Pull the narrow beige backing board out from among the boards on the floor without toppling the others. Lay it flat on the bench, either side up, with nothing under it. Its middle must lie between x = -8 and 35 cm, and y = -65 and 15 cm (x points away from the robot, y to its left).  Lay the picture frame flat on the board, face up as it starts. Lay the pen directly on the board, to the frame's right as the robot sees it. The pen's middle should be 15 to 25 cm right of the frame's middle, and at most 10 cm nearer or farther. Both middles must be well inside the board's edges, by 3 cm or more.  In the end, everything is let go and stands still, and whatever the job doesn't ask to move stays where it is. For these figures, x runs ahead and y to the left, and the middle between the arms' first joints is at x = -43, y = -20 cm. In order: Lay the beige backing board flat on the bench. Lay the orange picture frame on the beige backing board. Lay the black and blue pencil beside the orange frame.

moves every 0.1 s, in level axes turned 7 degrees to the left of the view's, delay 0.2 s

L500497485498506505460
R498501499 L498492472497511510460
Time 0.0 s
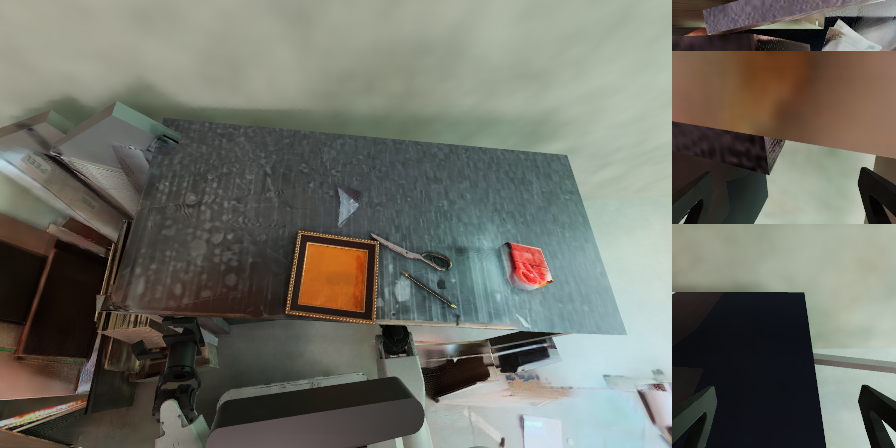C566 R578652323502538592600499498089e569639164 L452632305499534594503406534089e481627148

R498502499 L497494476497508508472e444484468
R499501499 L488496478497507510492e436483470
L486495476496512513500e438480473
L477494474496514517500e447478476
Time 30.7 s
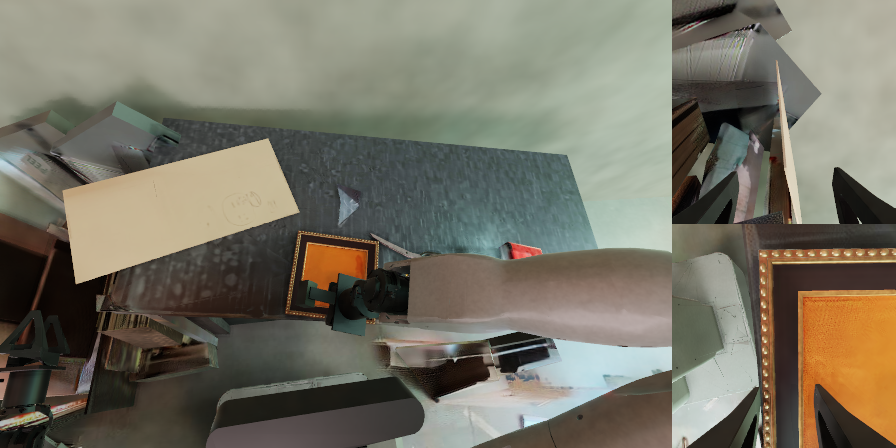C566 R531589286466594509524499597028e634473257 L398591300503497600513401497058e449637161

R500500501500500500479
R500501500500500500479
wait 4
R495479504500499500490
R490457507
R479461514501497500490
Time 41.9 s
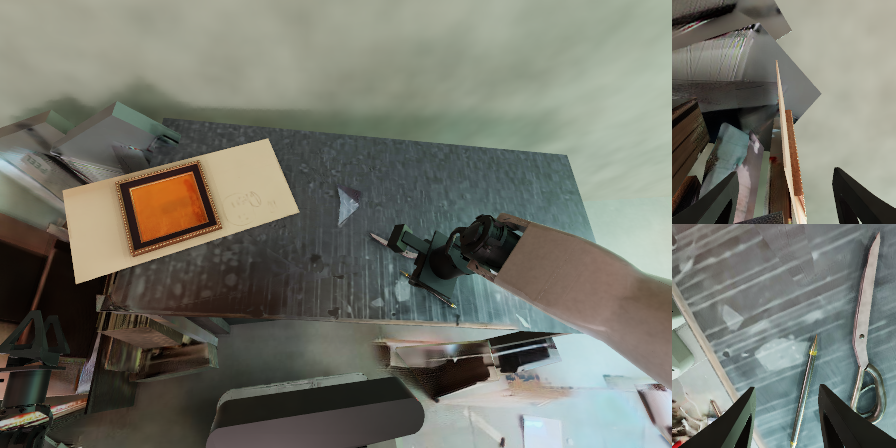C566 R579571295484598511556500583039e629455211 L398591300503497600513401497058e449637161

R515497494500503499500e492495484
R516499494500503499500e490494485
R518499494500504499500
R512497495
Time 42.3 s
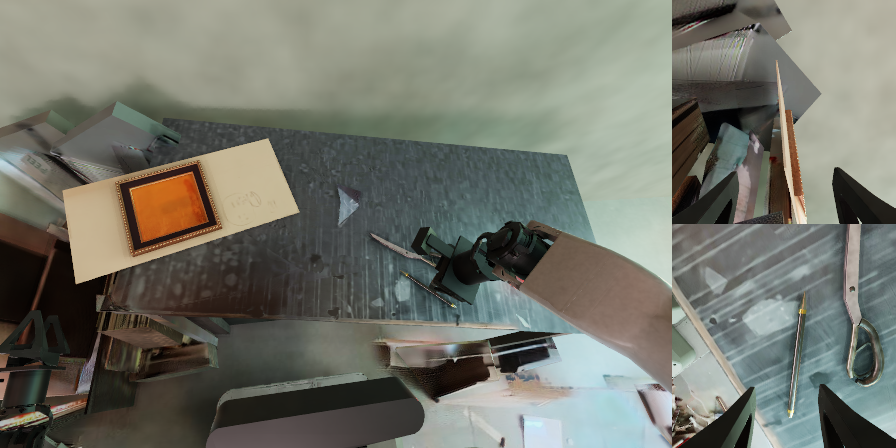C566 R587570292486598511561500579039e629455203 L398591300503497600513401497058e449637161

R509498496501502500500
R508499497e493496493
R507499497500501499500e492495494
R507499497
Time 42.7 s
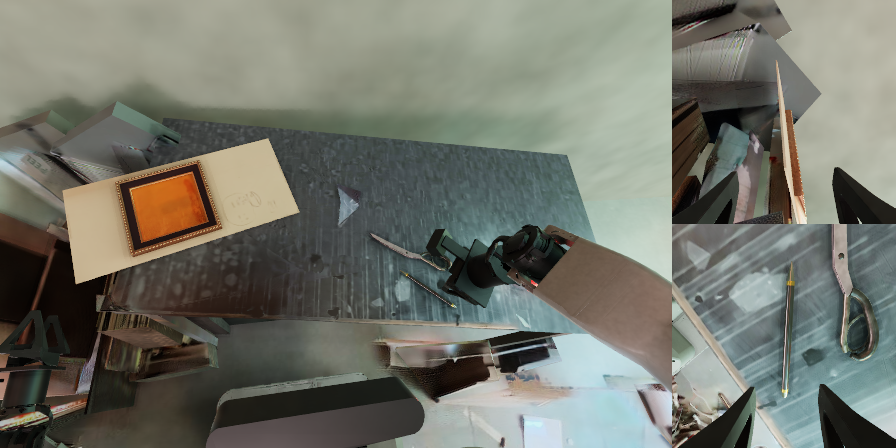C566 R591570291485598512563500578039e628454200 L398591300503497600513401497058e449637161

R507499497500502499500
R508499497
R504499498
hold
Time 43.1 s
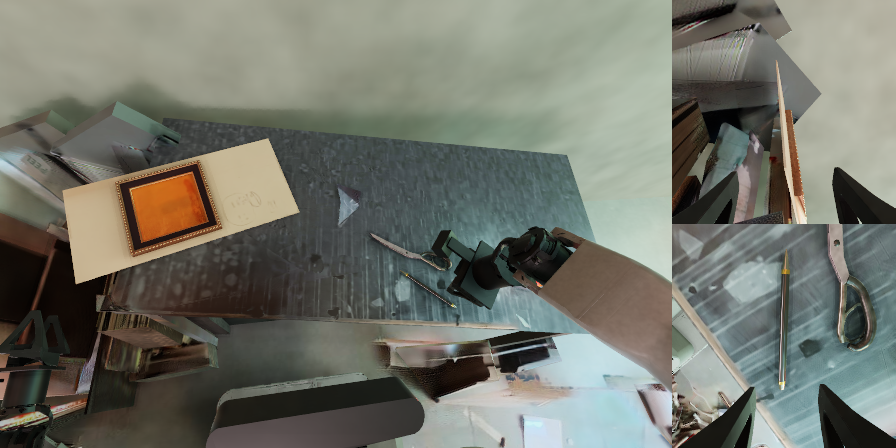C566 R594570290487598512564500577039e626454198 L398591300503497600513401497058e449637161

hold
hold
R495513502500501500500
R490527505500502500500
R490527503
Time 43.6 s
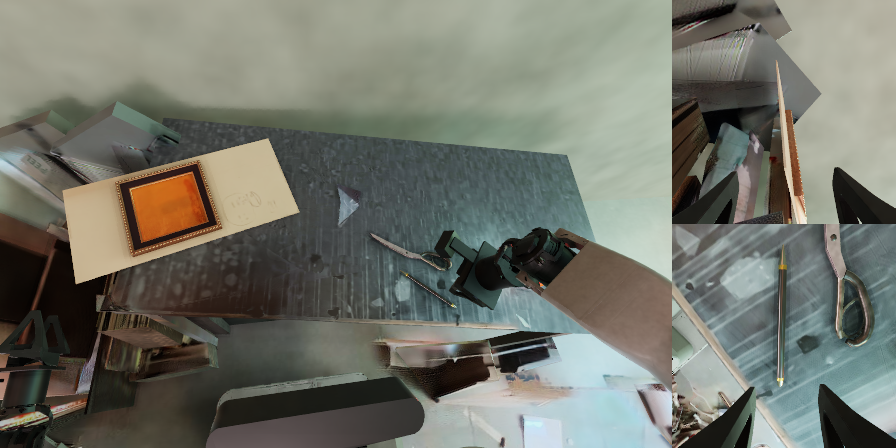C566 R595570291488598514565497576039e627454200 L398591300503497600513401497058e449637161

R490528499497501501500
R491524502
R491522503
R494518500
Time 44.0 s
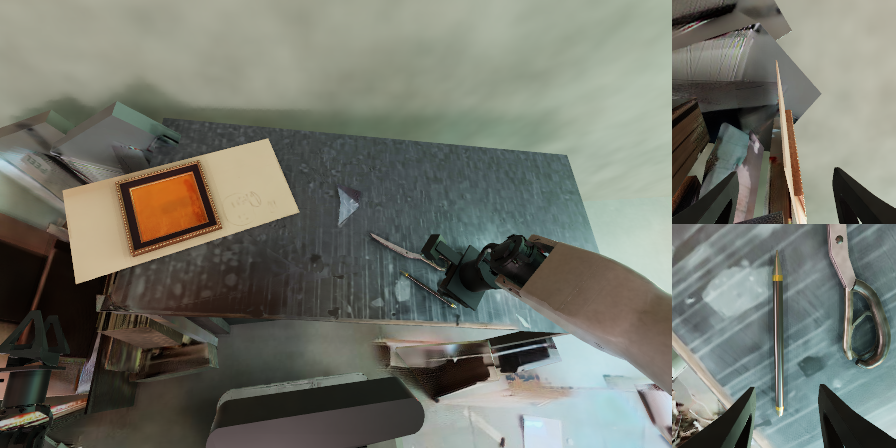C566 R592580293489598514567497574039e630455209 L398591300503497600513401497058e449637161

R496515499
R498512499
R498511499e510508509
R498511498e510508508
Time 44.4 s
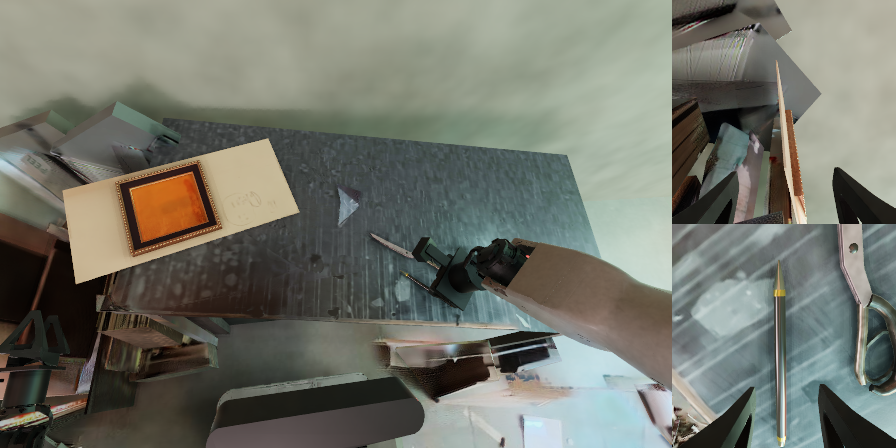C566 R590585293489598513567498574039e632457216 L398591300503497600513401497058e449637161

R497510498
R498508498
R499507499
R500507499
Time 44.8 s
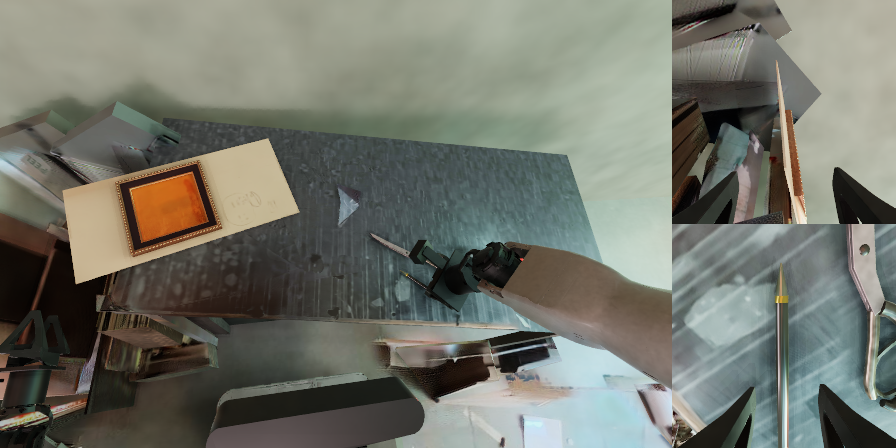C566 R590589293488598513567498574039e635459218 L398591300503497600513401497058e449637161

R499506499
R499504499
R499503499
R499502499
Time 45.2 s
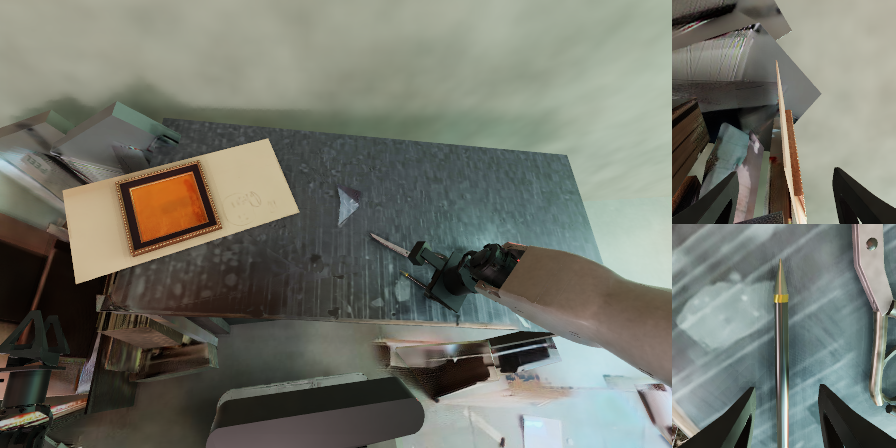C566 R590590293488599513567499574039e635460220 L398591300503497600513401497058e449637161

R499502499
hold
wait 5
R500500500500501500461
R500500500500501500461
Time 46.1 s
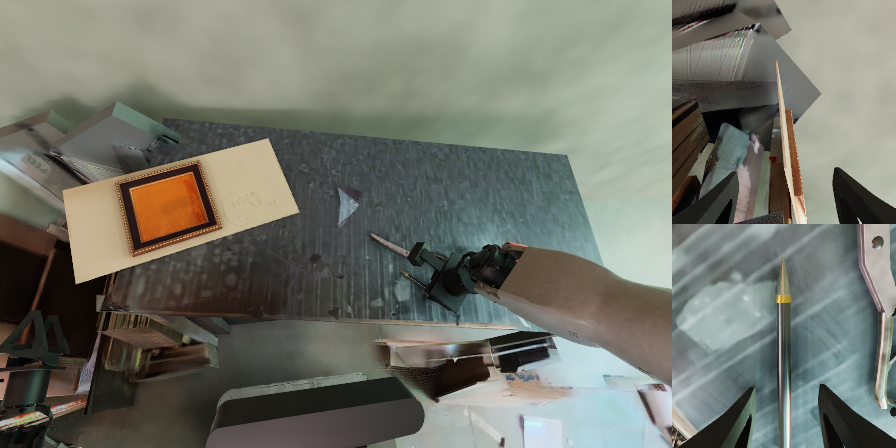C566 R590591293488598512567499574039e635460220 L398591300503497600513401497058e449637161

R500499500500500500476
R500500500500500500493
R500500500500500500493
R500499500500500500493
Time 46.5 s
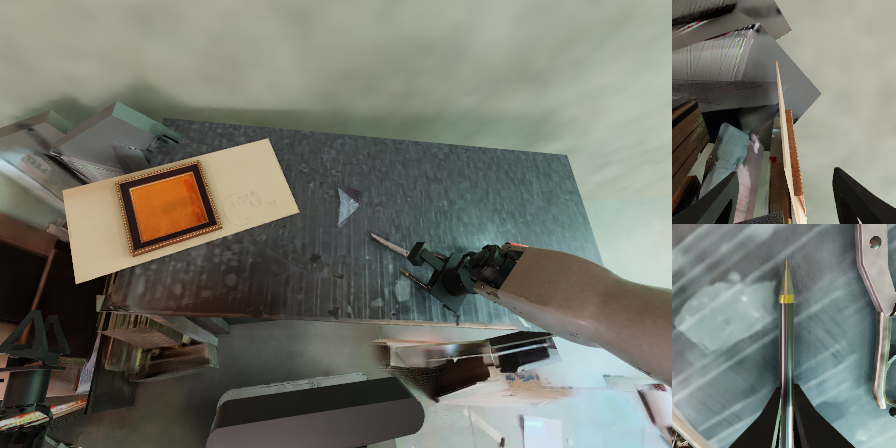C566 R590591293488598513567498574007e634459219 L398591300503497600513401497058e449637161

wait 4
R496477504
R491454507
R481451519502492499493
R475460531503486499493
R472484528500484500493
R475501523499484499493
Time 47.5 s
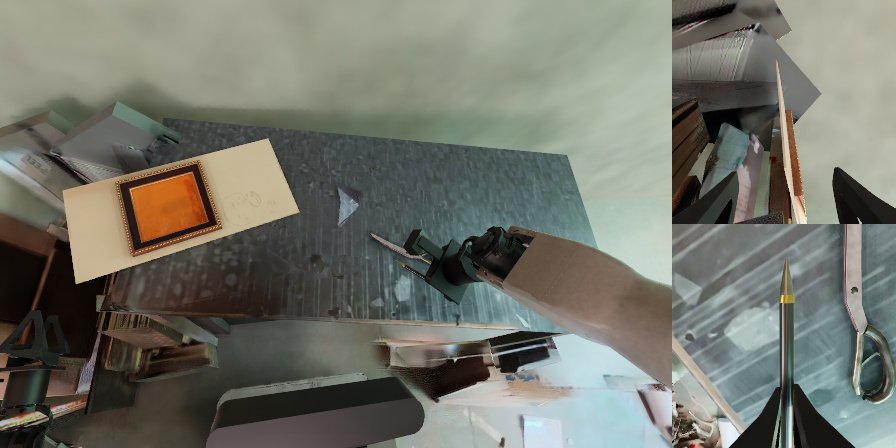C566 R580574299486598512558498582007e630456217 L398591300503497600513401497058e449637161

R482506517499489499493
R480505516499489500493
R476503521500485500493
R479501519500488500493
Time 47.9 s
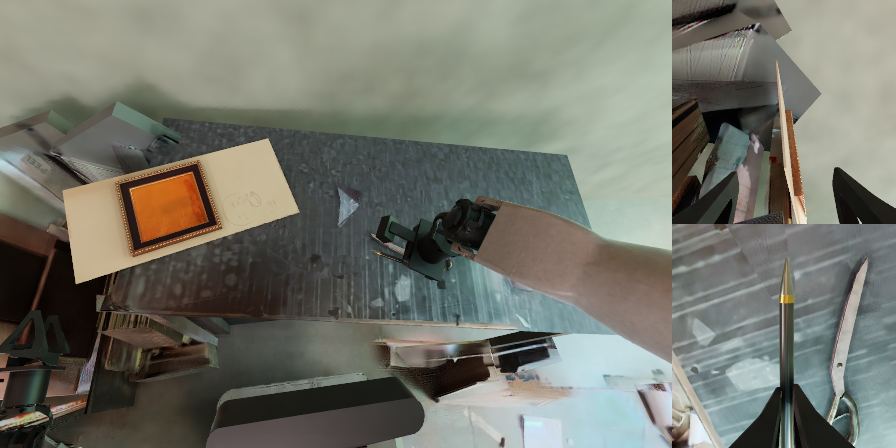C566 R571575305484598507542500591007e627456229 L398591300503497600513401497058e449637161

R481505518499489500493
R478504520499486499493
R479503518500488500493
R480504519499488499493e491507530
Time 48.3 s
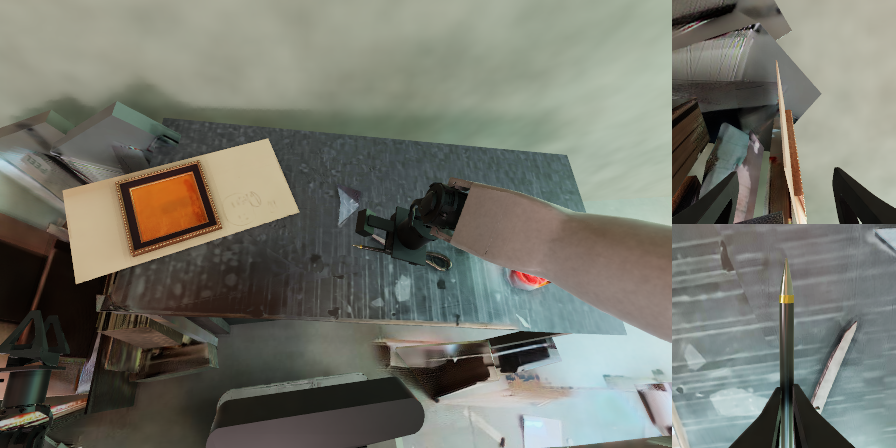C566 R561574313482598505522499597007e623456240 L398591300503497600513401497058e449637161

R477504520499485499493e491509533
R479503520500488501493
R480505518499489500493
R477505520499486499493
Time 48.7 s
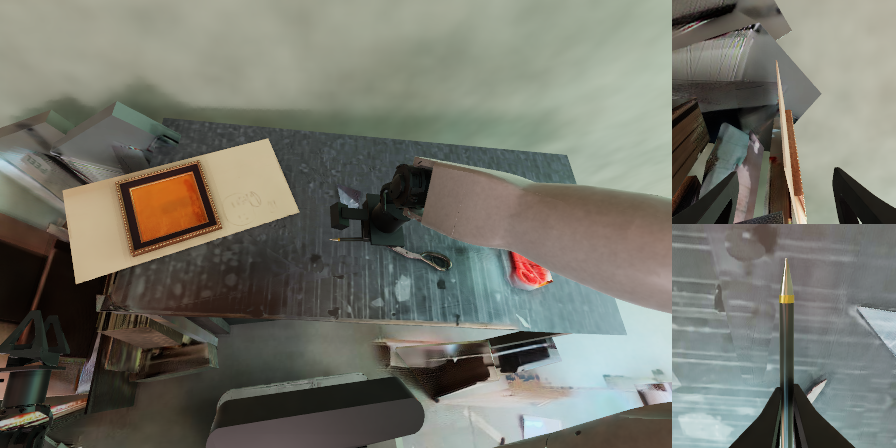C566 R551575321482598502503498600007e618458252 L398591300503497600513401497058e449637161

R478502519501488500493
R479504518500488500493
R477504519499485499493
R479503521500488500493
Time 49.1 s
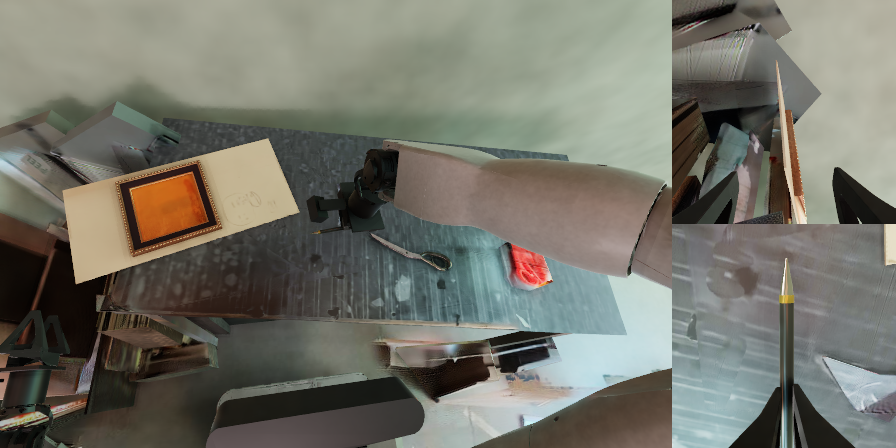C566 R544576326482598498485500599007e611460262 L398591300503497600513401497058e449637161

R476505519500488499493e484511526
R475504519499485499493e483513527
R479504519500488501493
R479505519500488500493
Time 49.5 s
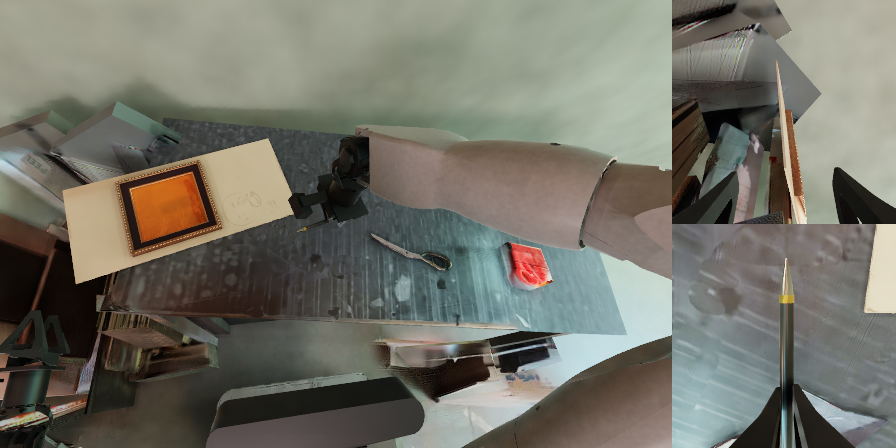C566 R533576335483598495465499594007e604463270 L398591300503497600513401497058e449637161

R475504519499485499493
R477502520500488500493
R476505518500488499493
R475504519500485499493
